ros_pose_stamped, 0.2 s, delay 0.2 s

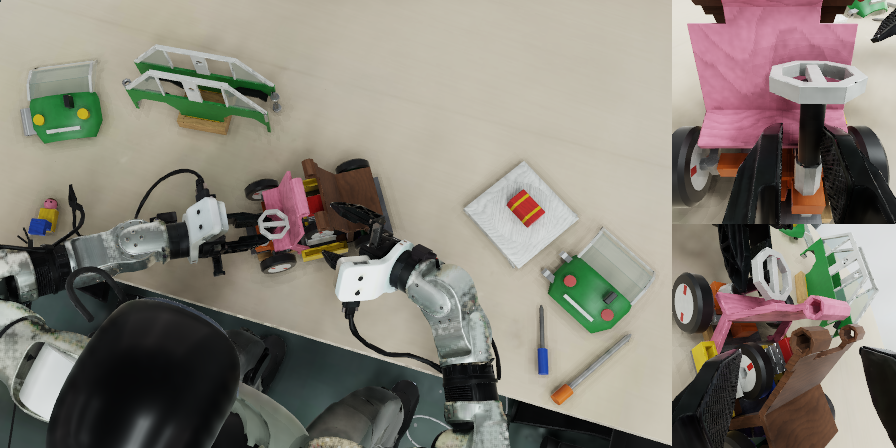R 282 -36 118, 22 91 -34, 70 10 71, 67. L 264 58 72, 54 -80 -27, -83 -56 0, 20. Camera 55 -128 928, 28 11 -95, 36 -93 0
right_pose: {position: {x: 0.2821, y: -0.0355, z: 0.1176}, orientation: {x: -0.376, y: -0.728, z: -0.556, w: 0.135}}
right_gripper: {position: 0.0670}
left_pose: {position: {x: 0.2641, y: 0.0583, z: 0.0721}, orientation: {x: 0.703, y: -0.373, z: 0.535, w: 0.284}}
left_gripper: {position: 0.0200}

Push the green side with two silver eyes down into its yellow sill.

right_pose: {position: {x: 0.2821, y: -0.0355, z: 0.1178}, orientation: {x: -0.376, y: -0.728, z: -0.557, w: 0.135}}
right_gripper: {position: 0.0677}
left_pose: {position: {x: 0.2636, y: 0.0557, z: 0.0760}, orientation: {x: 0.695, y: -0.376, z: 0.540, w: 0.289}}
left_gripper: {position: 0.0194}
